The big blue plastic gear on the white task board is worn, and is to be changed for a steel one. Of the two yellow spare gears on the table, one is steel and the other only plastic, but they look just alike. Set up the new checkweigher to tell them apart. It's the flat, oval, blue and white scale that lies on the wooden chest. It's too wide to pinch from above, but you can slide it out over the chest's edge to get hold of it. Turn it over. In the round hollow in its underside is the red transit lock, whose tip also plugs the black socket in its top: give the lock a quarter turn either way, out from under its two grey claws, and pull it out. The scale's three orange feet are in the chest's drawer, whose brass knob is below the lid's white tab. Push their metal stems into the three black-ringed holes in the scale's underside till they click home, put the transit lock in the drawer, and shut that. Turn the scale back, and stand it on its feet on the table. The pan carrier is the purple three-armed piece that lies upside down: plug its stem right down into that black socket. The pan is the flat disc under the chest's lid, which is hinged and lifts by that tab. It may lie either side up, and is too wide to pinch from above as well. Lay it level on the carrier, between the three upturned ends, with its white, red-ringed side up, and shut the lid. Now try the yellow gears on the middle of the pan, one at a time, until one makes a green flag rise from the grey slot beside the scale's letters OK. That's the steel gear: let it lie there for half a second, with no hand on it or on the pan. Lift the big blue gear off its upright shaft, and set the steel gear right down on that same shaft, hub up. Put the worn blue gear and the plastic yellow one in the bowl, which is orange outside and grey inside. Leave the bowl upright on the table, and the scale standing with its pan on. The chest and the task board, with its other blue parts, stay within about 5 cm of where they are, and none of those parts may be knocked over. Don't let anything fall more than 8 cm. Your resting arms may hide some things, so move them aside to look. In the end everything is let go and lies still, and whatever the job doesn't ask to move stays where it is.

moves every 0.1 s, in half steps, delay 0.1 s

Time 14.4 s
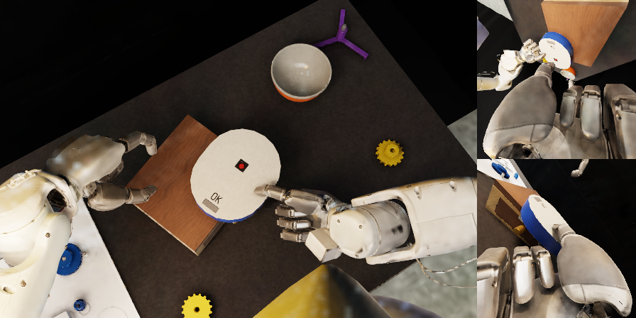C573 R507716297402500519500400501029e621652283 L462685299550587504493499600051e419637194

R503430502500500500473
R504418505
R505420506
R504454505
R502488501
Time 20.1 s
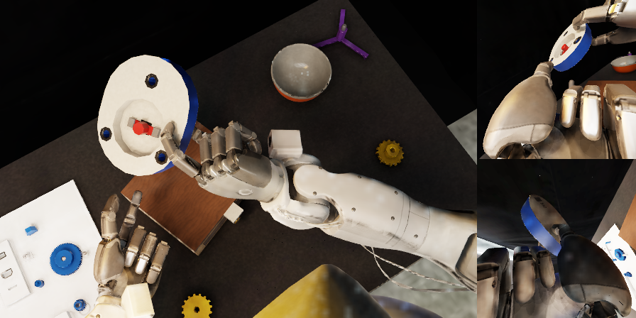C573 R476666311433492574530588537029e598689264 L457680285517463591530590531058e420651163

R498498499 L502498507
R497496500498500503490e485518471 L502496507
R499498502496502505490e477524460 L501496506
R498500499 L500498507498498499500
R498498499497500500490 L500498507
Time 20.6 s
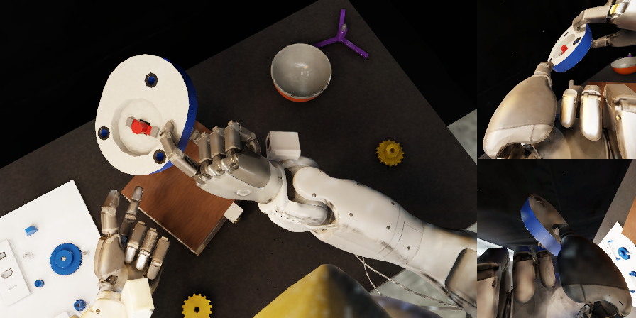C573 R476666311434493575528590534029e594693257 L458679287516463592531590531058e421651164

R499498502496500502490e483516470 L501496506
R499498502e476520462 L502498507
L501498506
hold
hold
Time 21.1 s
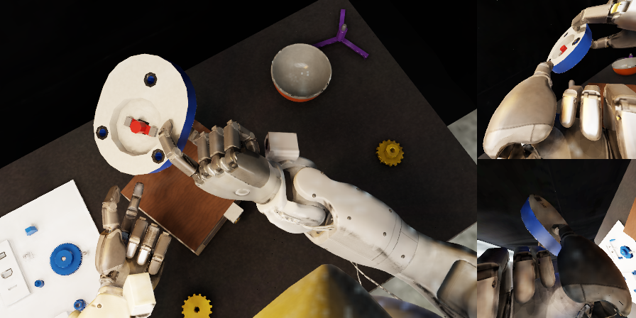C573 R475666311434494575527591532029e591696252 L458678288516463592531590530058e421652165

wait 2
L500496510
L501492518502500501500
L501492518
L502492517502500501500
L502492514
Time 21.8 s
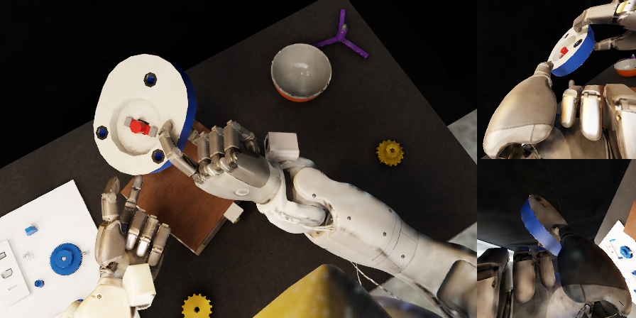C573 R475666311434493575527591532029e591696252 L458677292516463592531590531058e421653168

L500494513503500502500
L500494513
L503494510
L501496508
L500498510
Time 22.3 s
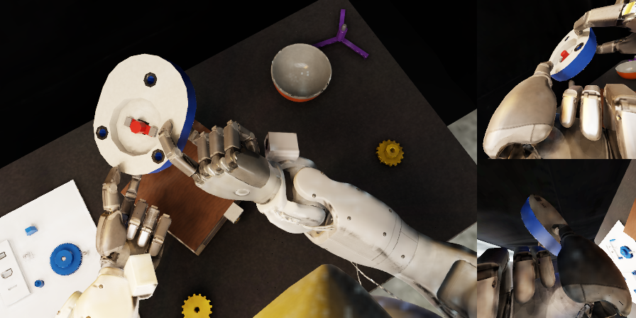C573 R475666311434493575527591532029e591696252 L458675295516462591530590533058e421654171

L501498508
L502496507
L502496507
L500498507
L500498507
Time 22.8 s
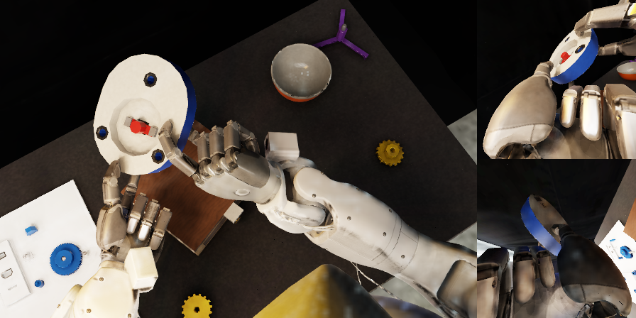C573 R475666311434493575527591532029e591696252 L458675297516462591530590533058e421655172

L501498506
L501498506
L501498506502500501500
L502496507
L501496506
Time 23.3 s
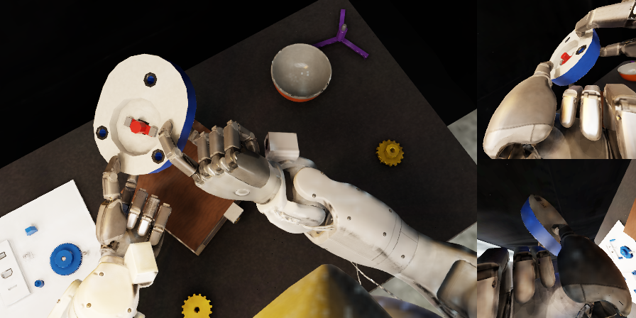C573 R475666311434493575527591532029e591696252 L458674299516461591529590533058e421655174

L496500505500500500460
L495502504500500500460
L499500502500500500467
L497500500502500501473
L497500500502500501473
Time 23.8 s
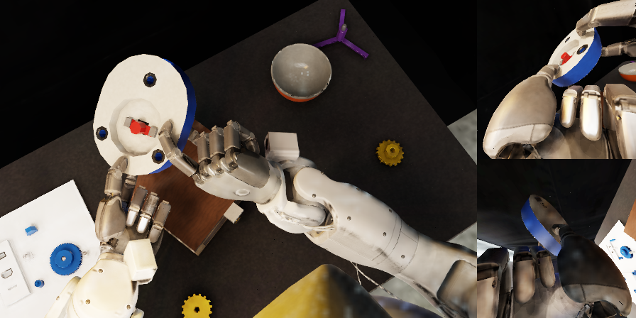C573 R475666311434493575527591532029e591696252 L458674299517461591529590533030e421656174

L499498502500500500473
hold
hold
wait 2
R500500500497500500533
R500500500497500500533
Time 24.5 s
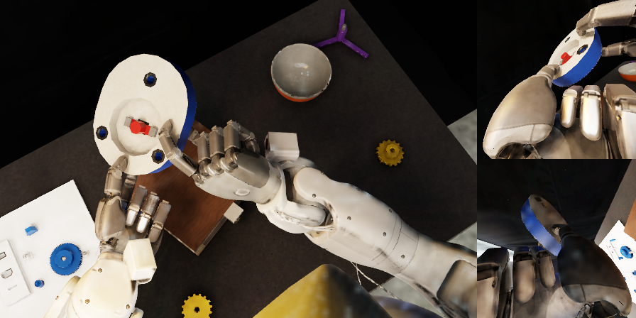C573 R475666311434494575527591532030e591696252 L458674300517461591529590533030e421656175

R500500500500500500527
R500500500500500500505
hold
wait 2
R505500494
R511500488
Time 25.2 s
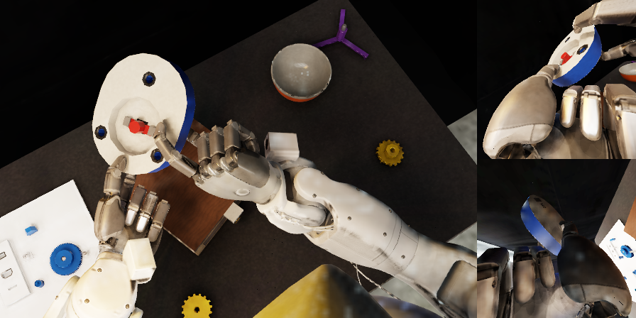C573 R476666310434494575527591531057e591696252 L458674300517461591529590533030e421656175

R514502488
R511502488e500510467
R510502490e495512464
R508502489
R506500492
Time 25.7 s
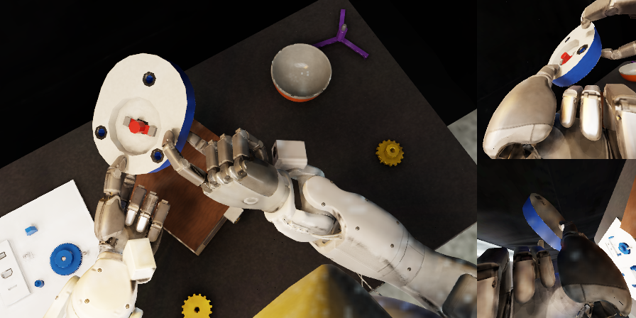C573 R479666307434494575527591531057e593697246 L458674300517461591529590533030e421656175

R505500494501500498481
R506502492501500498481e497504480
R506502492500500500494e495506476
R505500494
R505500494
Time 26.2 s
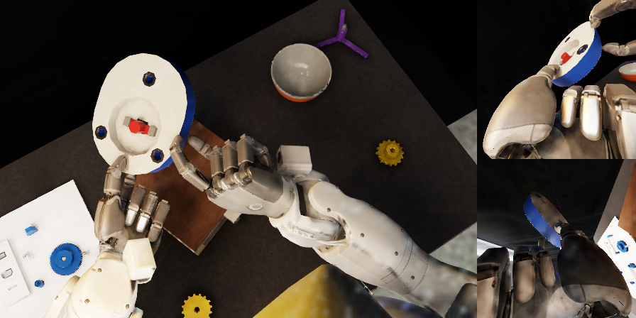C573 R480666305434494575527591531039e593698242 L458674300517461591529590533030e421656175

R505502494
R504502495
R504500495e496504485
R506500495e496504482
R505500494
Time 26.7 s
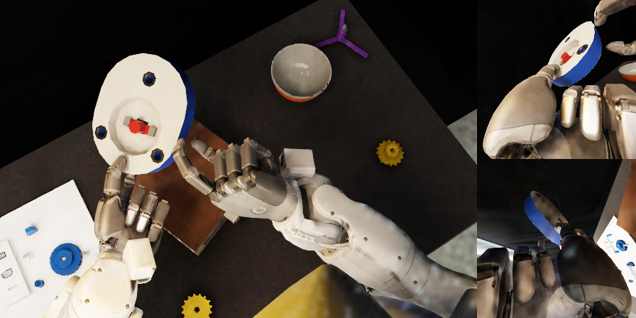C573 R481666304434494575527591531039e594698240 L458674300517461591529590533030e421656175

R504500495
R504502495
R505502494
R505500494
hold
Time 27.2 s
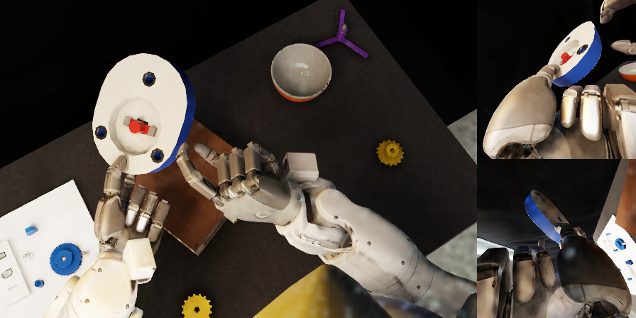C573 R483666302434494575527591531039e595698238 L458674300517461591529590533030e421656174

hold
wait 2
R511502496502498497500 L501506496499500502490
R522504491502496494500 L500510493498502503490
R526506489502496494500 L499512494
R526506489502496494500 L499512494498502503490
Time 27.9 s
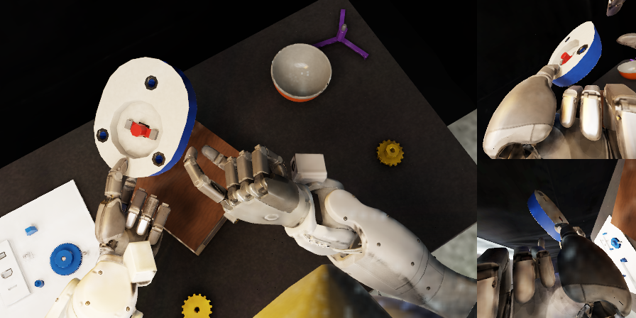C573 R486667301432495574529590533039e599697238 L458675299518462591528590532030e421655174

R523506490499494494500 L500512493496502505490
R523506490499494494500 L500512493
R526506489502496494500 L499512494498502503490
R519506492501496496500 L501510496
R516508492501496496500 L499508494498502503490
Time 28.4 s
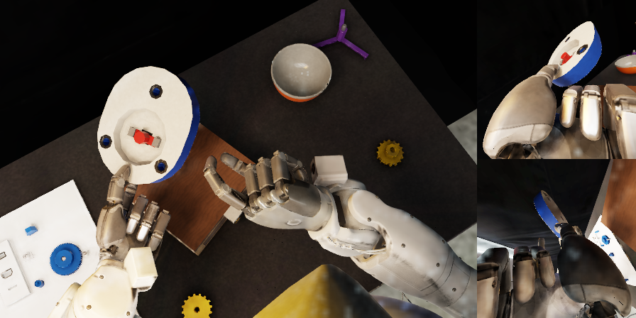C573 R492668299429498571532588535039e608694237 L458678297521465591526592529030e421655173

R520510490502494494500e521492488 L499510494
R523512490502494491500e524490488 L499512494496502502490
R523512490502494491500 L500514493495502504490
R522512487502494494500 L500514493496502505490
R522512487502494494500 L500512493
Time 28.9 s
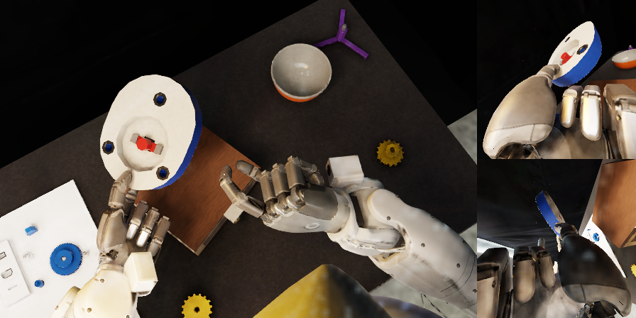C573 R498671296426501567536585538039e614691236 L458681295523468592524593526030e421654172

R523512490500494493500 L499512494498502503490
R520516490502494491500 L499514494496504505490
R518518489502494491500 L500514493
R517518490502494491500 L500512493498502503490
R517520490502494491500e532474517 L500512493496502505490
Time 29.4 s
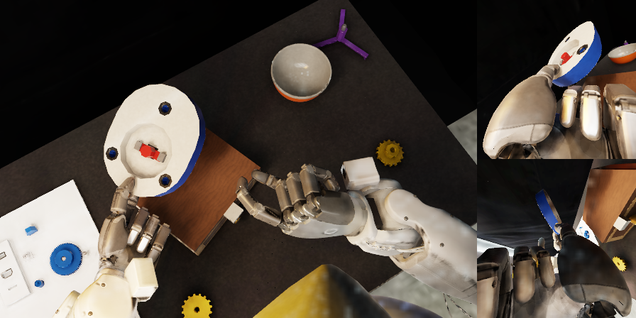C573 R504675293423506563540582541039e622686236 L458685294527471592522595523030e421653171

R518520489502492491500e534470521 L499512494
R517520490502494491500 L499514494496502502490
R514516491502494494500 L500512493
R512518491502494494500 L500510493498502503490
R510524493502494491500e522472524 L500512493496502505490
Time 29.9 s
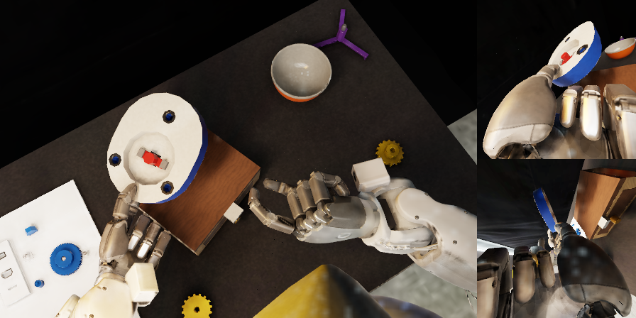C573 R508680291420510559543578545039e629680239 L459688292529474592520596520030e420653170

R510524493502494491500e525470529 L499514494496502505490
R512524494503494490500 L499514494498502503490
R510526493502492491500 L499514492498502503490
R510526493502492491500 L500514493498504503490
R508520493502496494500 L499510494498502503490
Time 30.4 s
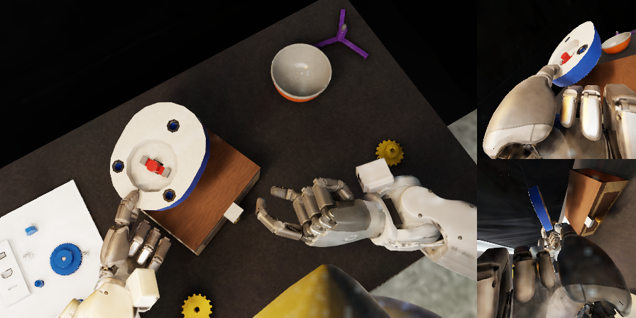C573 R511686289417516554546574549039e633675243 L459692290532478592517597517030e420652169

R505522494502496494500e510482517 L499510494498502503490
R505526494502494491500e509482524 L500512493498502503490
R505526496503494490500 L500512493496502502490
R502528494502494491500 L500512493496502502490
R501528496502494494500 L499512494496502505490
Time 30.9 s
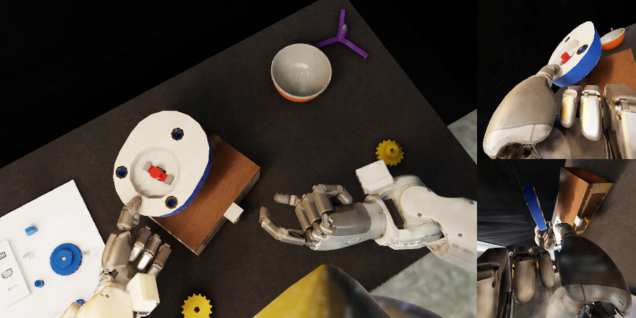C573 R512693287416521550549569552039e635672246 L459695288535481592515598514030e420652169

R502526494503492492500e502490521 L499514494
R504524495502494491500e503484525 L499512494498502503490
R501526498500496493500 L500512493498502503490
R497528498502494494500 L499512494498502503490
R495528496502494494500 L499512494496502505490
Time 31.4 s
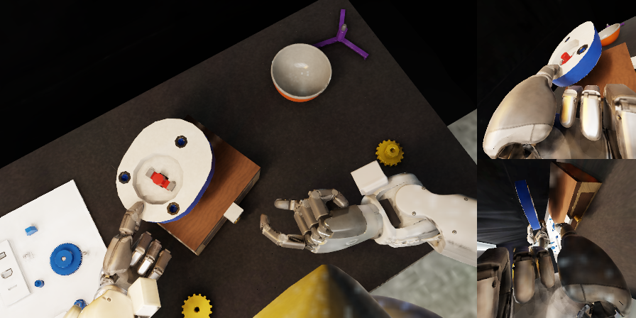C573 R513700286415526546551565556039e634670250 L459698286537485591512599512030e420652168

R497526498502496494500e496496519 L500512493
R497526498503494492500e496492525 L500512493498502503490
R497526500503494492500 L499512494498502503490
R497526498500494493500 L499512494496502502490
R497518498 L499508494
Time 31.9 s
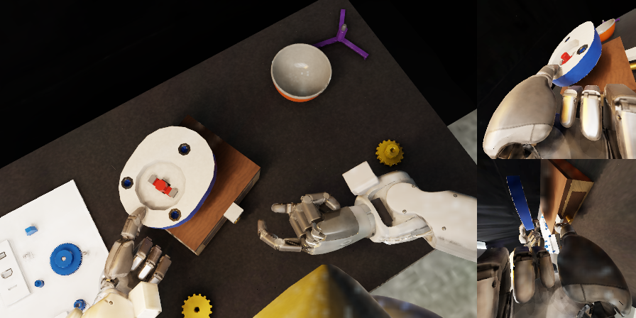C573 R512708285415531542552561560039e632671253 L459701285540488591509599509030e420652168

R494518498501498496500 L498508496498502503490
R491524498502496494500e492498521 L499510494
R492524501501496496500e489496527 L499512494498502503490
R492524504502496494500 L500512493496502505490
R490526500502496494500 L500512493
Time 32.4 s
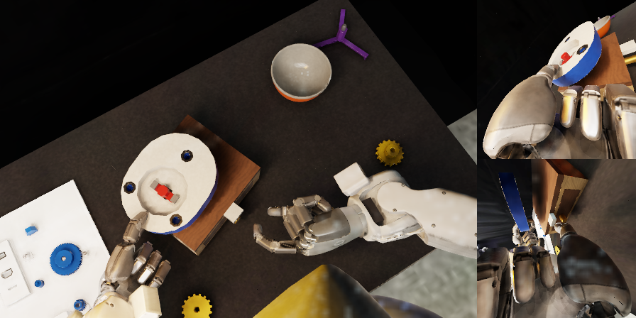C573 R510714285415535539553558562039e630672257 L459704283542492590507600506030e420651167

R491526498501496496500 L499512494498502503490
R493524500501496496500e488500519 L499512494
R493518500502496497500e492494524 L500508497498502503490
R493516502502498497500 L500508497
R492516501501498496500 L501508496
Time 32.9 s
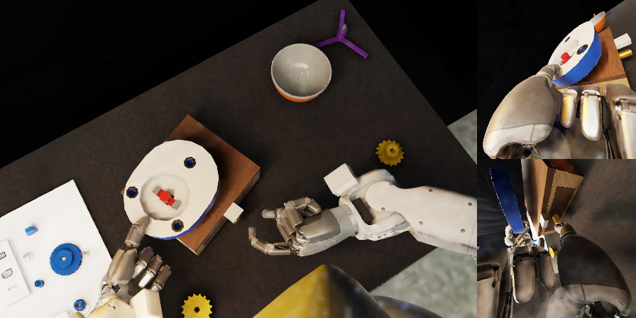C573 R508720285415538537553555565039e627673260 L459707282544495590504600504030e420651167

R492516501 L501508496499500502490
R493514500500498497500 L500506497498502503490
R494512498e493494520 L500506497
R494512501501498498500e493492522 L498506496
R496510505 L500506497499500502490
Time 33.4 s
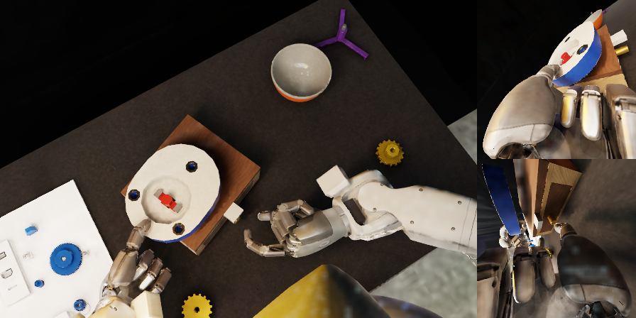C573 R506724285416540536553553566039e624674262 L460708280545496589503600503030e420651167

R496508502501498498500 L498504499
R496508499 L498504499
R496508499500498497500 L500504497499502502490
R496508499e494494515
R497506500e495492516 L498502499
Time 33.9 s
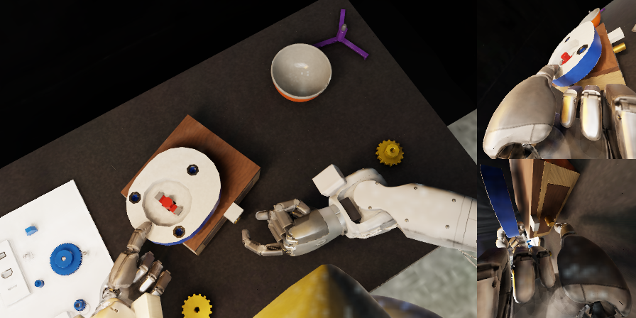C573 R505726285416541535553552567039e623675263 L460710280546498589502600502030e420651167

R498506503 L498504499
R496506502501498498500
R496506502 L500502500499500502490
R497506500 L501504498
R496506499
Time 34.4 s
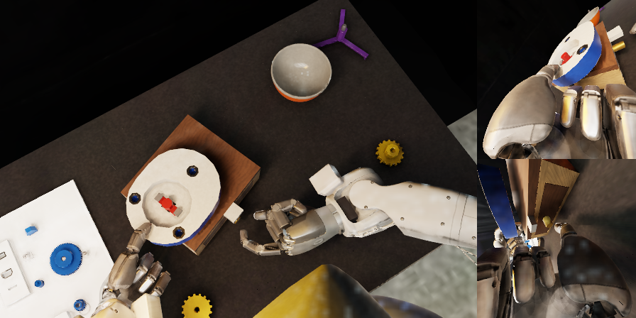C573 R505728285416542534553551568039e621674266 L460710279546499589501600501030e420651167

R497506500500498497500e495494514 L500502500
R497506500e495492516 L498502499499500502490
R498504503 L498504499
R497504500
hold
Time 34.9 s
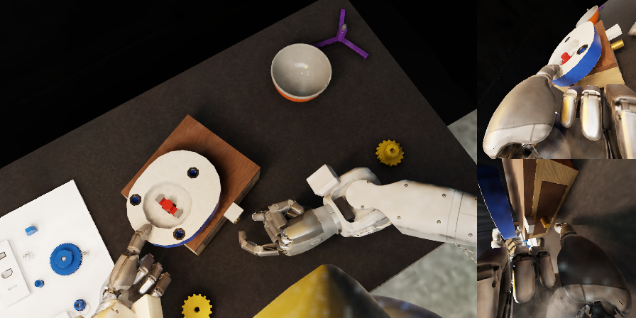C573 R504729285416543533553551568039e620674267 L460711279546500589500600500030e420651167

hold
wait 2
L502508501500502500490
L502518504497502500490
L504518505
L502514504
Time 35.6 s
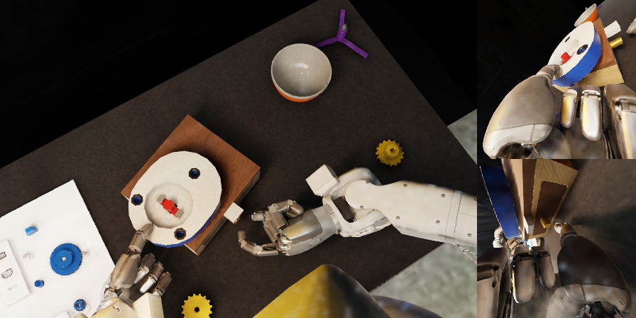C573 R504730285416543533553550568039e620674267 L460713280547501588500600499030e420652168

L500512503
L499510502
L500506500500502500529
L500504497498502499529
L500504497498500499523
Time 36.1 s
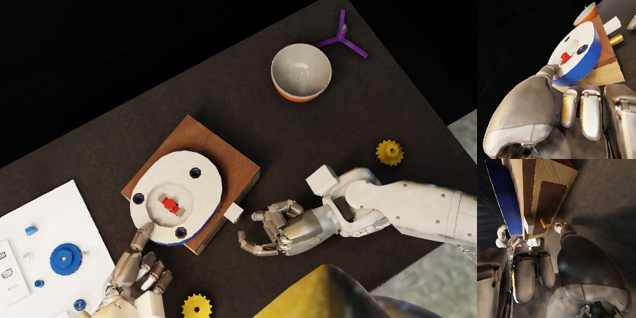C573 R504730285416543533553550568039e620674267 L460716280548500588500600500041e421653169

hold
hold
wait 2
L496498489
L491498478
L491498473
